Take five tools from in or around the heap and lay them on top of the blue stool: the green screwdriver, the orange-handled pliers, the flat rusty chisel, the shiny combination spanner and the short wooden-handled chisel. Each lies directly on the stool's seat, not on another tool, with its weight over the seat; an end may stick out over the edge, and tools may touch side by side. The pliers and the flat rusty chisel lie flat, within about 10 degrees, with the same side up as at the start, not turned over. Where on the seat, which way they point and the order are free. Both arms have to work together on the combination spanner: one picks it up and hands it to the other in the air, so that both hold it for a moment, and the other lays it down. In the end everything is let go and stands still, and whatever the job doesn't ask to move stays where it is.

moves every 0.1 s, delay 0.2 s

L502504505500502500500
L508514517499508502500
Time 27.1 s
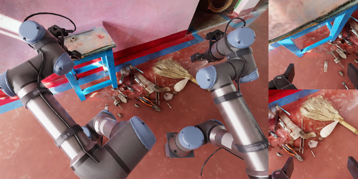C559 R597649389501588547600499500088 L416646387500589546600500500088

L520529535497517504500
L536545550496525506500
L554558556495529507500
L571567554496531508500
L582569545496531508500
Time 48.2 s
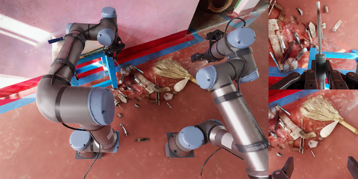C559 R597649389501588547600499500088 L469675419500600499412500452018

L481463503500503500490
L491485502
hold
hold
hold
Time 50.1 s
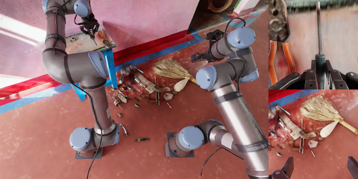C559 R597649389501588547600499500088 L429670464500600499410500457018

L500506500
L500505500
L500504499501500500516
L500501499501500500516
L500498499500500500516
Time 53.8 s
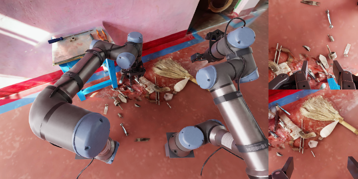C559 R597649389501588547600499500088 L504691383501599487402498479046

L499506504500501500500
L493521517500502501500
L483545534499504501500
L471569548498505501500
L459589553497507501500
L447605552497507501500
L436615543496508501500
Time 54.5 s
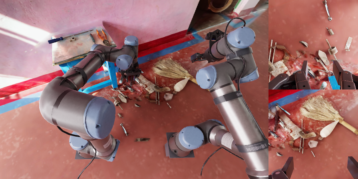C559 R597649389501588547600499500088 L497709396500599486401498485046

L428620530495509500500
L425618514495509500500
L425612499495509499500
L431601486495508499500
L441587477495508498500
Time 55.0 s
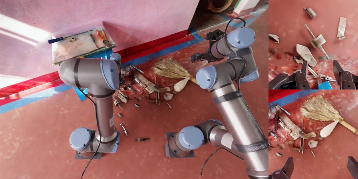C559 R597649389501588547600499500088 L466762410497598480400497498046

L453570473496506499500
L465551475497505499500
L479530483498503499500
L490513492
L497504498
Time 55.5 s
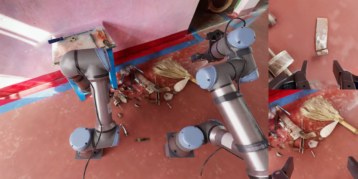C559 R597649389501588547600499500088 L444795399497597475400500509046

hold
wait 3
L500506499
L500512498
L500510498
L499510498500501500500
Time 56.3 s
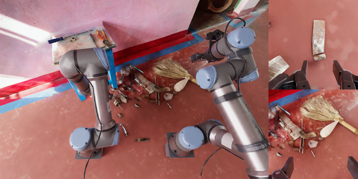C559 R597649389501588547600499500088 L442799398498597474400500510046

L499511497
L499511497
L499510497
L499512496
L499510497
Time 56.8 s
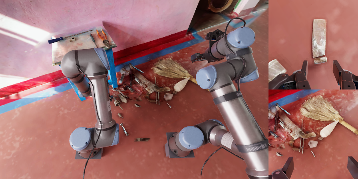C559 R597649389501588547600499500088 L442804397498597474401500511046

L499511497
L499512496
L499510497
L499507498
L500506498
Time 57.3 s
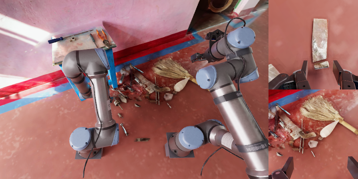C559 R597649389501588547600499500088 L442809395498597474401501511046

L500505499500501501460
L500502500500501501460
L500500500500501500460
L500500500500500500471
L500500500500500500473
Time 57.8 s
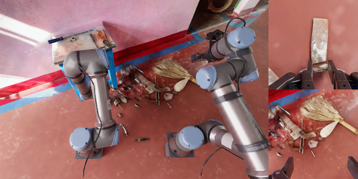C559 R597649389501588547600499500088 L442811395497597474401500511028

L500500500500500500473
L500500500500500500473
hold
hold
hold
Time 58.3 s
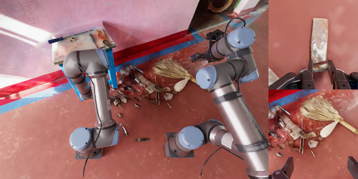C559 R597649389501588547600499500088 L442811395497597474401500511028

hold
L500485500
L500470500
L500449499500498500490
L501440498500496500490
L501433497500494500490
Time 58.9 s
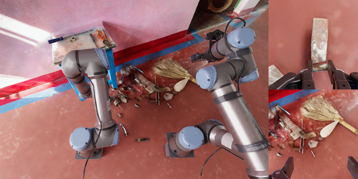C559 R597649389501588547600499500088 L442804395497597474401500511027

L501434496500493500490
L501433495500493500490
L502434495500492500490
L502434496500492500490
L502434496500492500490
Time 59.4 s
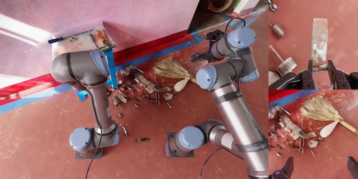C559 R597649389501588547600499500088 L443774393500596474400500502027

L502433497501493500490
L502433496501493500490
L502433496501493500490
L501433497500492500490
L501434497500492500490
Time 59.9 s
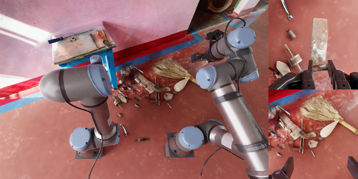C559 R597649389501588547600499500088 L444744391503596474401500490027

L501434496500492500490
L502434495501493500490
L502433496501492500490
L502433496500492500490
L502433496500492500490
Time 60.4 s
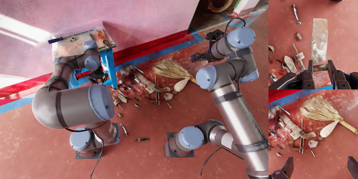C559 R597649389501588547600499500088 L445714389505596474402500478027

L502433496500493500490
L502433496501493500490
L502434496500492500490
L502434495500492500490
L502434495500492500490
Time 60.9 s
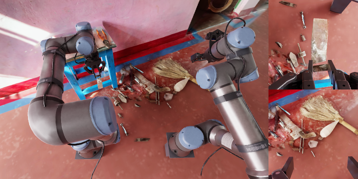C559 R597649389501588547600499500088 L446683387508596475406500467027

L502433495501493500490
L501458497501495500490
L500482499
hold
hold
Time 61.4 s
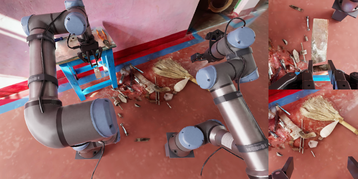C559 R597649389501588547600499500088 L446657385511597477410500457027

hold
L498499505
L493496521
L484493544
L476493566
L469498580
L463505590
L459513593
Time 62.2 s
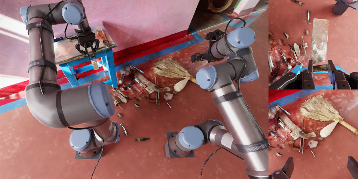C559 R597649389501588547600499500088 L440655402511597477410500457027

L459521590
L461527581
L465529568
L472526551
L482518531
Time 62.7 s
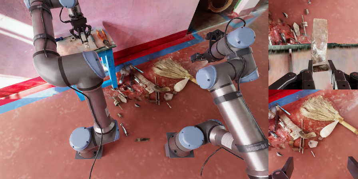C559 R597649389501588547600499500088 L420663442511597477410500457027

L492509513
L498503503
hold
hold
hold
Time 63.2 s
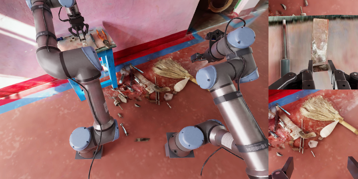C559 R597649389501588547600499500088 L414669453511597477410500457027

L500506500
L500512500
L500511500
L500506500
L500504500
L500503499500500500519
L500500499500500500519
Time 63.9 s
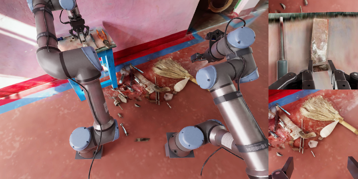C559 R597649389501588547600499500088 L414673453511597476410500457027

L500498500500500500519
L500498500500500500512
L500497500
L500497500
L500486500
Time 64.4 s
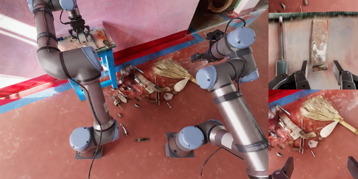C559 R597649389501588547600499500088 L414673453511597476410500457046

L500477500
L508468490
L516467480
L525466469
L528469466
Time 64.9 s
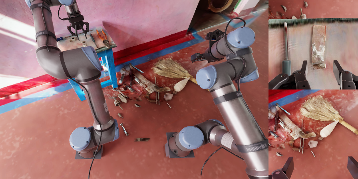C559 R597649389501588547600499500088 L415665451511596476410500457046

L519481477
L509492491
hold
hold
L502501499
